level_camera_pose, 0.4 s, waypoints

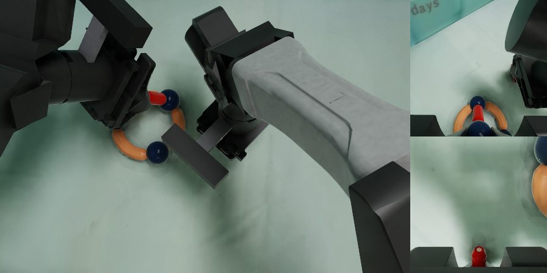R 76 635 220, 0 100 0, -73 0 68, 14. L -96 559 216, 58 73 37, 65 -13 -75, 30. Camera 649, 0 96 28, 100 0 0
R519659305500600500427500568014 L476640304558573537565487425030

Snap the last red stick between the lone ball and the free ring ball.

R519651303500600497427502569000 L476640304558573537565487425000
